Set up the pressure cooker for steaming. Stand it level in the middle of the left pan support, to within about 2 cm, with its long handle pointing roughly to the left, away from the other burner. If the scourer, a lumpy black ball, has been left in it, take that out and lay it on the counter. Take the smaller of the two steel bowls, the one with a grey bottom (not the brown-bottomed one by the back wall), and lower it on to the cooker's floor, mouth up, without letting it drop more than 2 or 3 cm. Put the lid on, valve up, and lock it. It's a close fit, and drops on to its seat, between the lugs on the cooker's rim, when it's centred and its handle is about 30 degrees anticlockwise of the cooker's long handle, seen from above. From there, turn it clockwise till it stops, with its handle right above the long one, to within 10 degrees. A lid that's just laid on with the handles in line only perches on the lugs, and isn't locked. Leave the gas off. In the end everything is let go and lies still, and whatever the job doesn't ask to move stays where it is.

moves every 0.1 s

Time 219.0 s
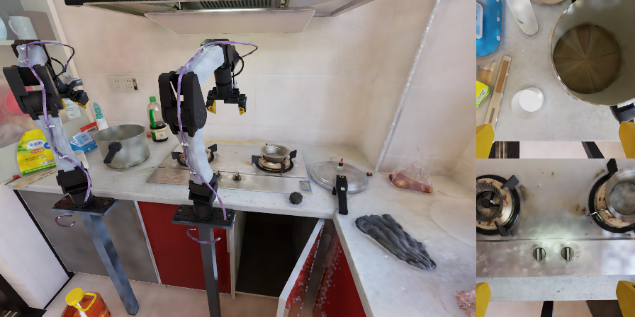C527 R489559455510591541599496484093 L325557480508589545599496489093

R509508503501510504494
R518516507501520507494
R525524510502529511460
R530526512504534512460
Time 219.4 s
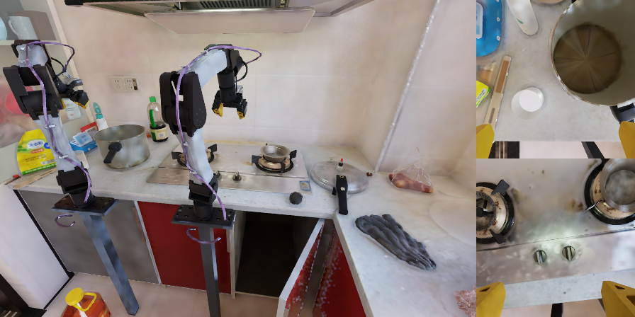C527 R491562456511592539596500472070 L325557480508589545599496489093

R531527514505536513472
R531526516507536513492
R532525516508536513500
R532525516509536513500
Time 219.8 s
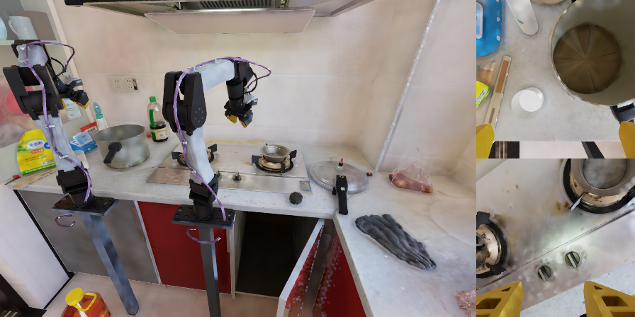C527 R501572459514592536577513437043 L325557480508589545599496489093

R532525516509536514500 L518509512496499498462
R532526516510536514500 L535517524493497497462
R532526515511536514500 L550525533490495496480
R531527514511536514500 L551529536489491497500
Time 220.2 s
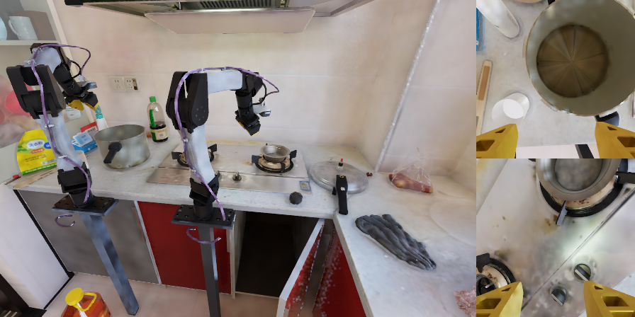C527 R510581462516592536548525416043 L338562487512592538599493486056

R531526513512536514500 L546529535490486499500
R532526513512536514500 L545528535492484501500
R532527512513536514500 L546528534495482503500
R533527512513536514500 L547527533496481504500
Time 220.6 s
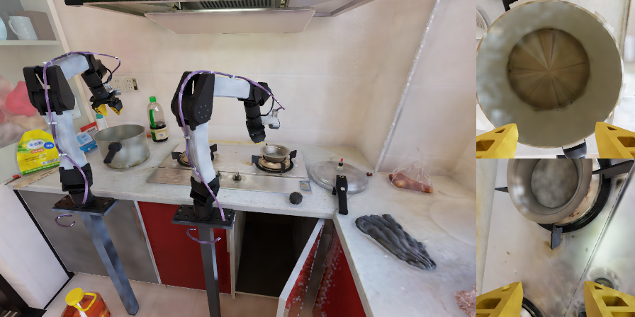C527 R519589465518591538513536408043 L356571497509595530599492493056

R533527511514535514500 L547527533499479505500
R533527511514535513500 L547526534501478505500
R533527510515535513500 L547524535505476505500
R532527509515535513500 L548521536508475505500
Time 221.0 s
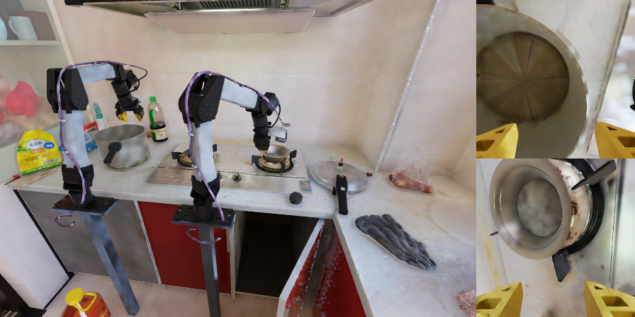C527 R528598468520589541477545413043 L374582505501597526600498507056

R524519507512525510500 L530510528509480504500
R515509506509516506500 L512499521508485502500
R507502506507508503500 L497491513507489501500
R503501504504504502500 L492489510506492502500
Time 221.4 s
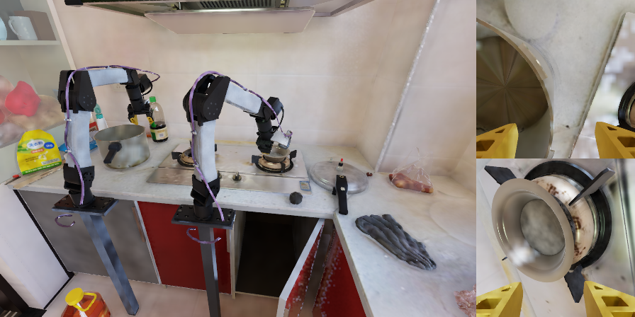C527 R533601470523587544461549422043 L382585509496596529599499517056

R501503502503502502500 L493491509505494502500
R500504500502501502500 L494492508504495502500
R500504500 L494492507504496502500
R500504500 L494492507504496502500
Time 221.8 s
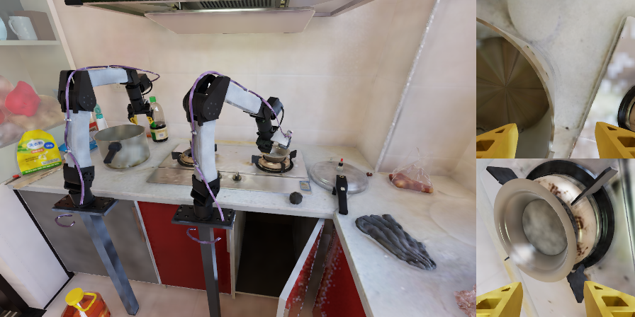C527 R533601470523587544461550423043 L382585510495595530598499518056

R500504500 L495492507504496502500
R500504499 L495492507504497501500
R500504499 L495493507504497501500
R500504499 L495493507504497501500
R500504499 L495493506503497501500
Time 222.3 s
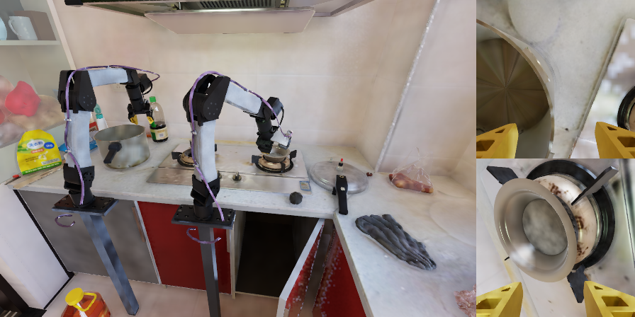C527 R533601470523587544461550423043 L382585510495595531598499519056

R500504499 L495493505503497502500
R501503499 L495493505503497502500
R501502500 L495493505503497502500
L495493505503497501500
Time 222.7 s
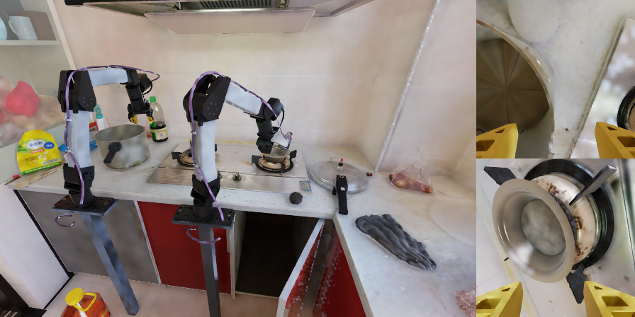C527 R533601470522586545460550423043 L381585510495595531598499519056

L495493505503497501500
L495494505502497501500
L495494505502497501500
L496494504502498501500
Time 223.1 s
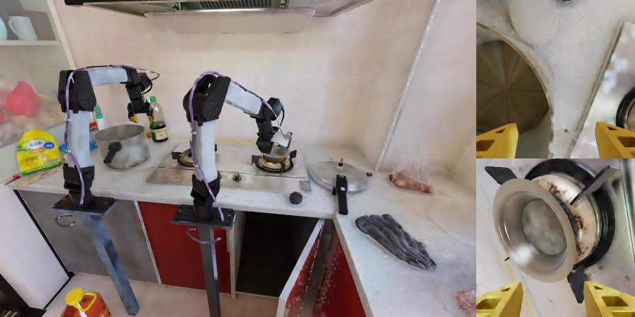C527 R533601470522586545460551424043 L382584511495595532598499519056

L495496503501498502500
L495497502501498502500
L495497503501498502500
L495498502
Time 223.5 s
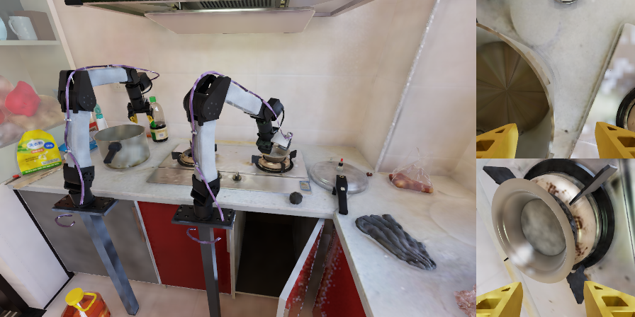C527 R533601470522586545460550423043 L381584511495595532598499519056

L496498502
L496498502
L496514506502497501495
L496530510503495501495
R505516502500501499495 L495541509502495501500
R510532505501502498495 L494539508503495501500
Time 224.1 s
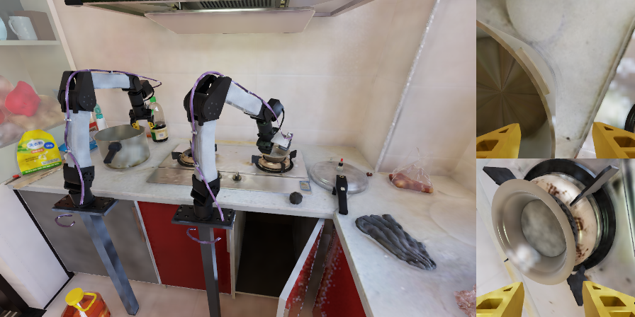C527 R534604470522586545460550424040 L381594511494595530598500521051

R510540507 L494531509504495501500
R511535509500502498500 L493528507504495501500
R512521514501502497500 L493524505504495501500
R512513516501501496500 L492523502503496502500
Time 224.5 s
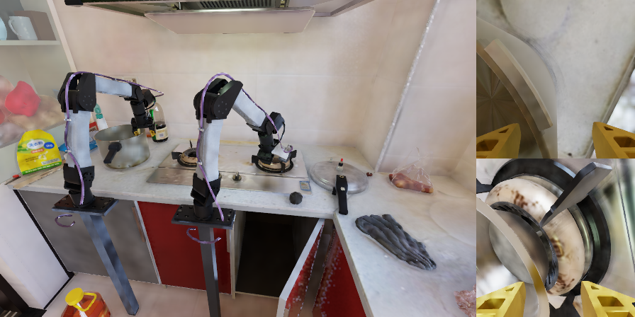C527 R535617472520588543457548423038 L380604511492595530597500523051

R508506513501501496500 L493520498501496502500
R506500509501500496500 L493518496499497502500
R506494507501500496500 L493511497499497502500
R505493505500500496500 L494507498500497502500
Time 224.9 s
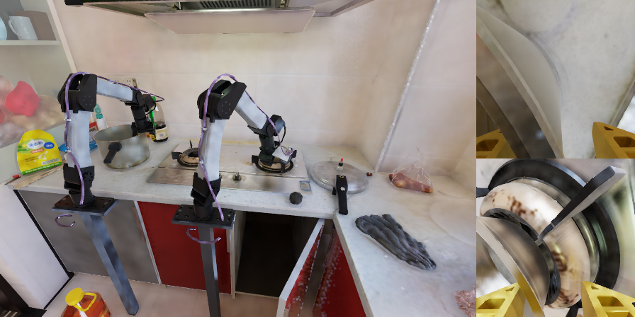C527 R537619473521587544457549424038 L380608510492595529597501524051

R503494504500500497462 L494504499500497501460
R503494504500500497462 L494504499500497502460
R503494504500500497485 L494504499500498502467
R501497501498500498493 L494504498499498502488
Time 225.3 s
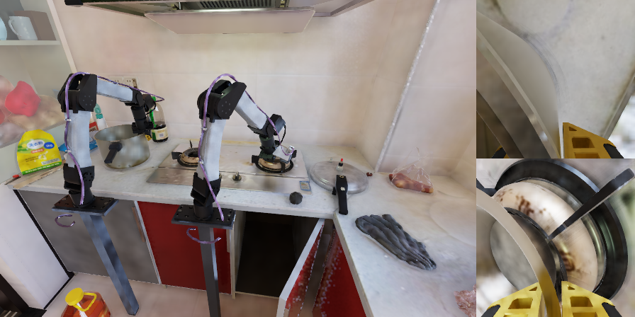C527 R537618474522586546457551425008 L380609510493595530597499525005

R500497501498500498493 L493504497499497503495
R501497501498500498493 L493504497499499504500
R501497500 L493504497499499504500
R500482500 L491491500502499505496
R499466499499500500493 L489479503506499507496
R497450500 L487469506509499508496
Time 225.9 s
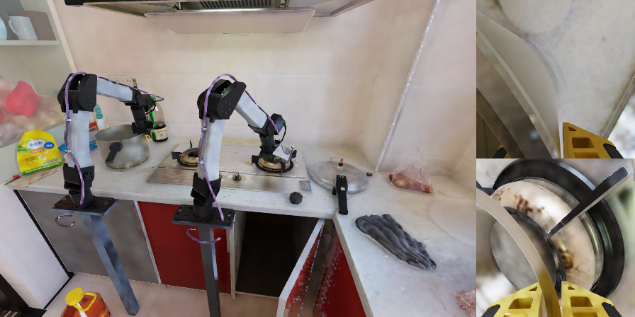C527 R537617474520588544456548424008 L380609511493595530597499526005

R496435501 L486458509512499509496
R487419504501495496493 L484451511514499510496
R479411504501492496493 L482443513516499511496
R467410503501489497493 L482443513516498511496
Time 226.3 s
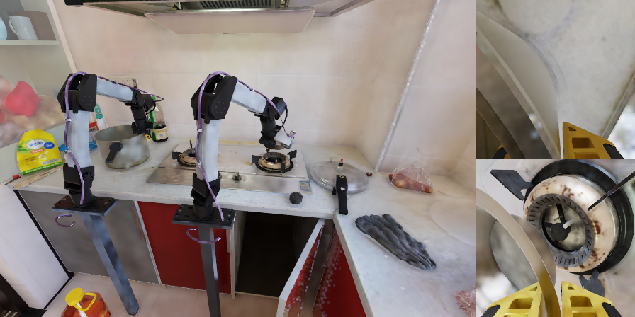C527 R536598475521587545458550424008 L380609511493595530597499526005

R458413502500486498493 L482444513516498511496
R452416500498484499493 L481444513516498511496
R450417498498483499493 L481444513516499511496
R461440495498487499493 L481444513516499511496
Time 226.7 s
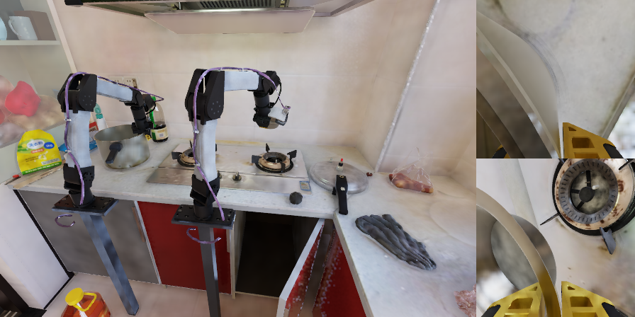C527 R527575479517586549468552420008 L380609511493595530597499526005

R471464490498491500493 L481444513516499511496
R480483488497494500493 L481444513516499511496
R485486491499495499493 L482444513516499511496
R489483495501495498493 L481446512515499511496
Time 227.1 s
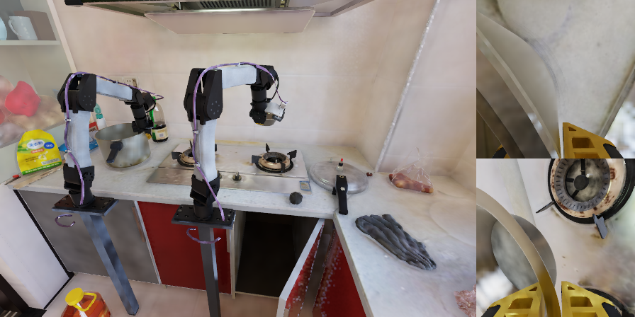C527 R523573477513588546469548418008 L380606512494594533596497526005

R490481497502495497493 L480451509514498512496
R491481497502496497493 L480458505512498512496
R491480498502496496493 L480463504510499512496
R492480498503496496493 L481463503510499512496
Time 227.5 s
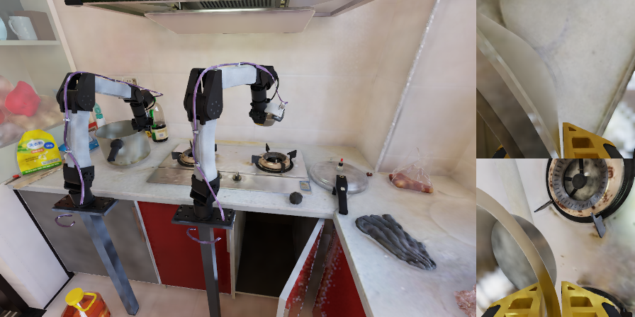C527 R523573477512588545469547417008 L380604513493593535596497526005

R492480499503496496493 L481463503510499511496
R492480498503496496493 L481463503510499511496
R492480498503496496493 L481463503510499511496
R492480498503496496493 L481463503510499511496
R492480499503496496493 L481463503510499511496
R492480499503496496493 L481465503509499511496
R492480499503496496493 L482471504508498511496
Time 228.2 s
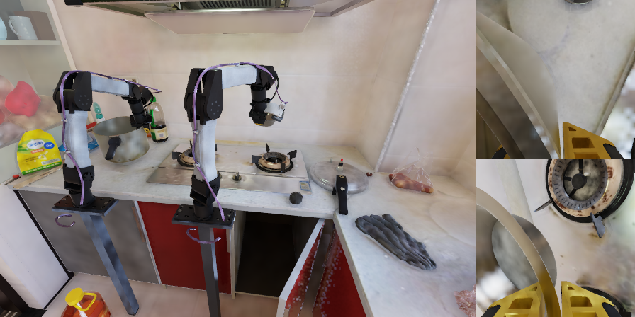C527 R523573476512588545469547417008 L379599513492592539597497526005

R493480499503496496493 L485482504506498510496
R493480499503497496493 L487493503503498508496
R493480499503497496493 L489498503502498507496
R493480499503497496493 L490498503502498507496
